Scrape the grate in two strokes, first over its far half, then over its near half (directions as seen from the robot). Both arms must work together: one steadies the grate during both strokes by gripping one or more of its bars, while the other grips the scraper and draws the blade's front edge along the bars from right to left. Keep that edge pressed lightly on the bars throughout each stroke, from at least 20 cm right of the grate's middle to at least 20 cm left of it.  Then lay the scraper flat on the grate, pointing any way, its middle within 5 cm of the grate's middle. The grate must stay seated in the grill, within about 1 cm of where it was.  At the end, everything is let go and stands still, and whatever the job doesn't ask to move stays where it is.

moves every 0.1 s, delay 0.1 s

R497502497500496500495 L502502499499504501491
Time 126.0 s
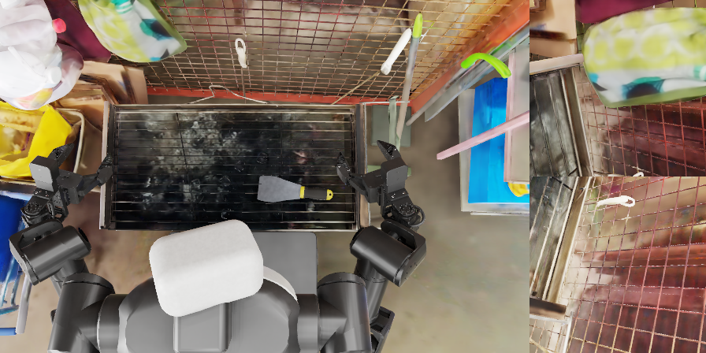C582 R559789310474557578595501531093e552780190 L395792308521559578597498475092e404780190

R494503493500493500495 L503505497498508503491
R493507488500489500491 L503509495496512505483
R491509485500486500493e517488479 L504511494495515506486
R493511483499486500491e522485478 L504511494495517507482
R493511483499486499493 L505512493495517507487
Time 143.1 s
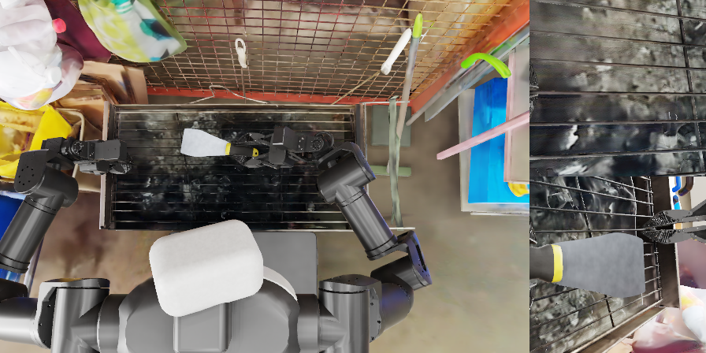C582 R485813308416553508510502599031e579771227 L409828300538593501501500400003e363755218

R534494492501495489490e520485501
R534493493501495489490e518485501
R534493492501495489490
R535493492502495489490
R534493493502495489490
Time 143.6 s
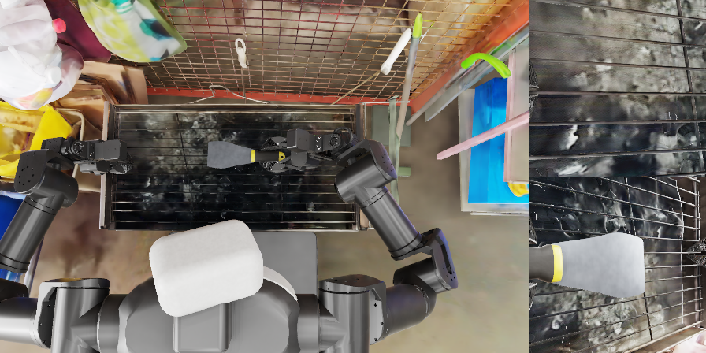C582 R503810303427569501501499600031e590762228 L409828300538593501501500400003e363755218

R535493492501495488490
R535493492501495488490
R534493493502495489490
R534494492501495489490
R535494491501495488490
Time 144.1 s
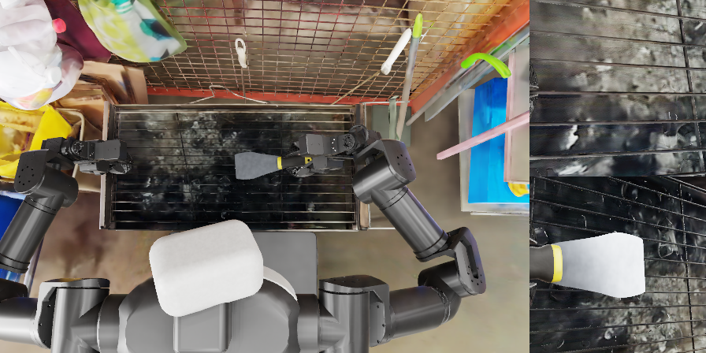C582 R521807299443582496490498600031e599750227 L409828300538593501501500400003e363755218

R535493492501495488490
R535493492501495489490
R535493492502495489490e512479493
R535494491501495489490e511479493
R534495490500495489490
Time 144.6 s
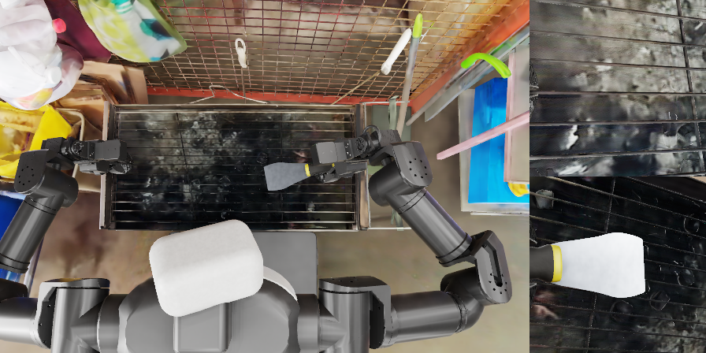C582 R538803294461592493480499598031e606737225 L409828300538593501501500400003e363755218

R536494491501496488490
R535494491501495488490
R534497491501496491490
R531500492500498493490
R528501492499498494490e505440505
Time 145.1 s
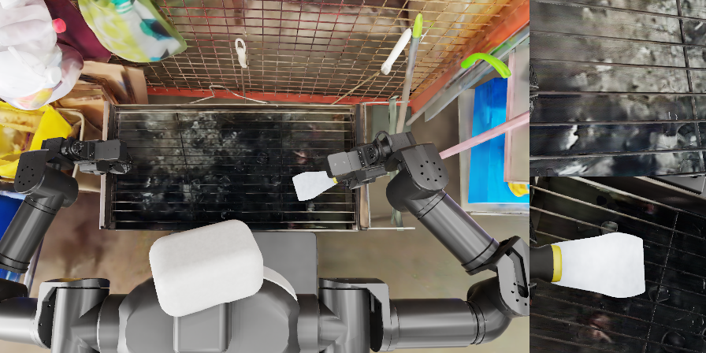C582 R555801290478597492473501596031e611719224 L409828300538593501501500400003e363755218

R522502494500498496490
R518502496500499495490
R513506496
R508508499
R508509499
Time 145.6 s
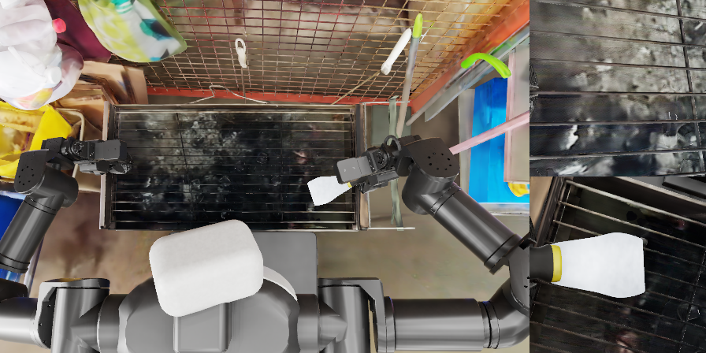C582 R562802288482598492471502596031e612702225 L409828300538593501501500400003e363755218

R507507500
R506506499
R505506500
R505506499
R505506500
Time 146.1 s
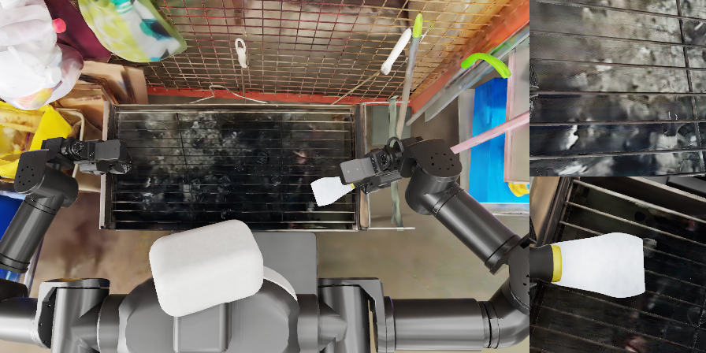C582 R564805288482598493471502596031e612703225 L409828300538593501501500400003e363755218

R505505500
R504504500
R503503499
R502502499
R502502499
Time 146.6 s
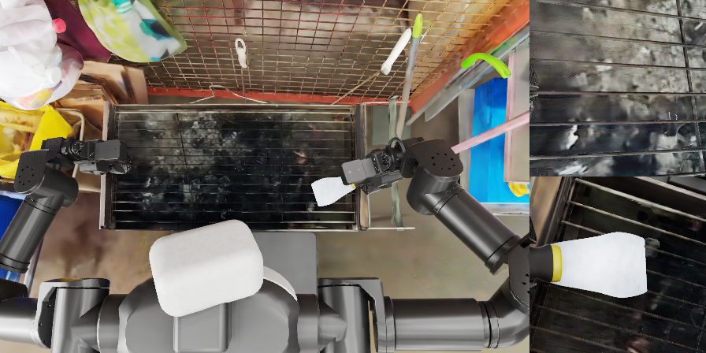C582 R565806288482598493471502596031e612703225 L409828300538593501501500400003e363755218

R502502499
R502502499
R502501499
R501501500
Re500504499
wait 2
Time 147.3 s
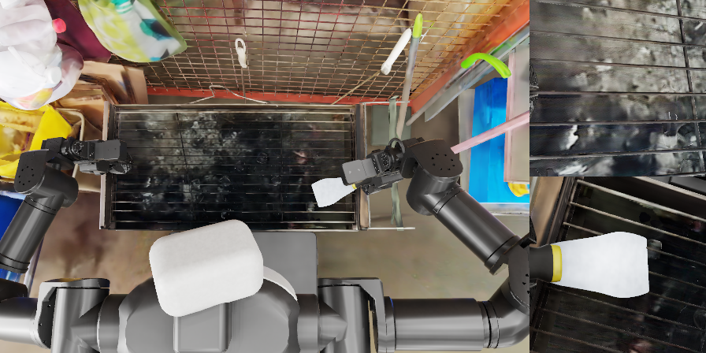C582 R565807288482598492472503596031e612707224 L409828300538593501501500400003e363755218

hold
R490501501
R481502501
R468503501
R460502501500500501490e487574497
R458501503
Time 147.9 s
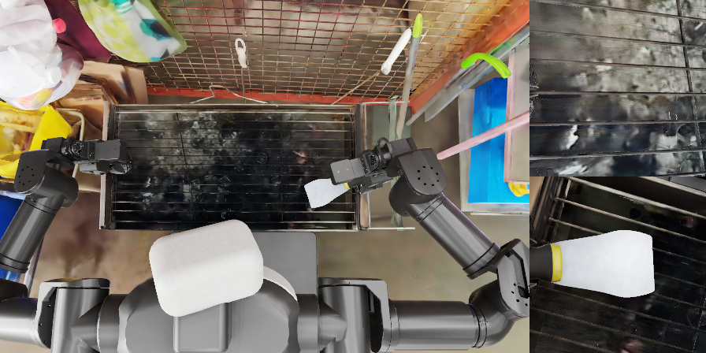C582 R556809288484598491473504596031e610727223 L409828300538593501501500400003e363755218

R462499504
R462501502
R463501501500499500490
R464502501
R462502502e485515526
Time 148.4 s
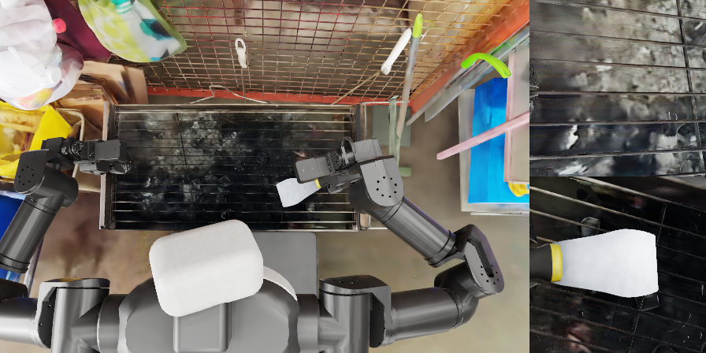C582 R539810289485599492473504596031e601745230 L409828300538593501501500400003e363755218

R464503500500499500490e487509527
R466502501
R463503500500498499490
R465503500
R465504501e480504530
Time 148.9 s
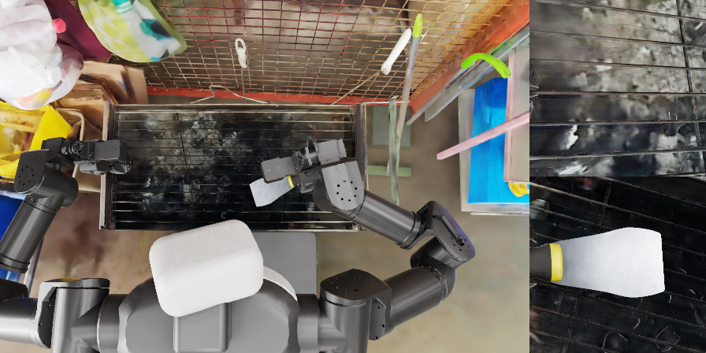C582 R521811289486599492473504596031e591753243 L409828300538593501501500400003e363755218

R464504501500499499490e479500534
R467502501
R466503500
R465503501500499499490
R466503500e473495531
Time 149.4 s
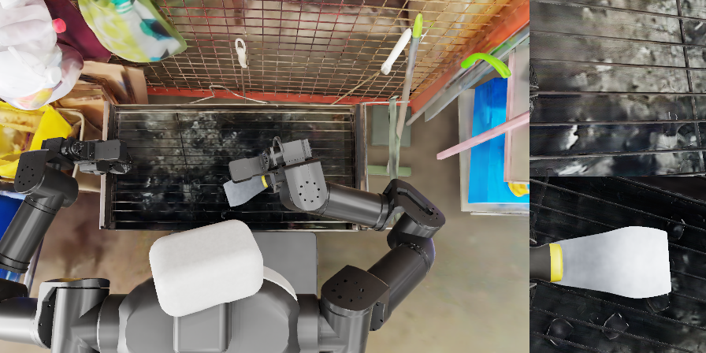C582 R503814289487599492472504596031e579756256 L409828300538593501501500400003e363755218

R466503501500499499490e473491532
R467501503
R467502502500499498490
R467503501
R465503501e466492522
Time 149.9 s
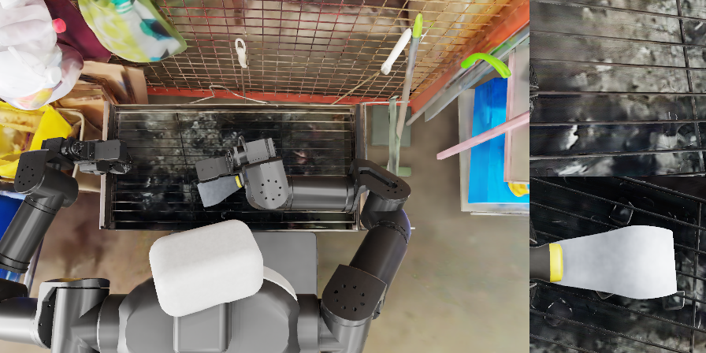C582 R486815289489599491472506596031e563755268 L409828300538593501501500400003e363755218

R466502500e468489521
R467501503501499498490
R465502502
R467502501
R468503501
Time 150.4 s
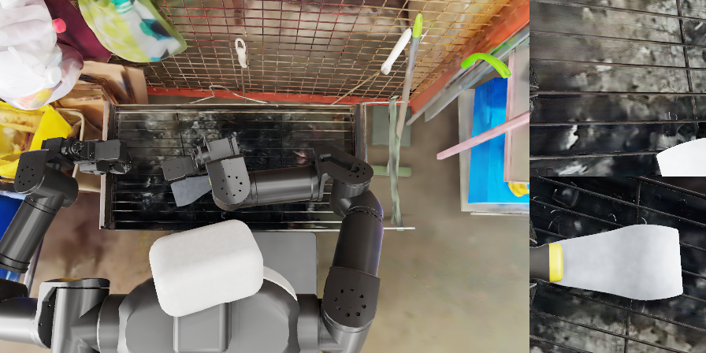C582 R468817289491599491472506596031e545752275 L409828300538593501501500400003e363755218

R469503501500500499490e468492508
R473502500e471490507
R479499502
R489500501
R494500500
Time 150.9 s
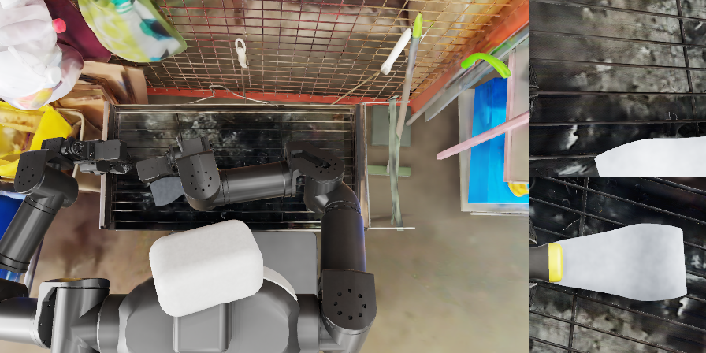C582 R457818289492599491472506596031e534750277 L409828300538593501501500400003e363755218

R494500500
R499489500499499502490
R505478499498499505490
R505482502500501504490
R501493501e505494504
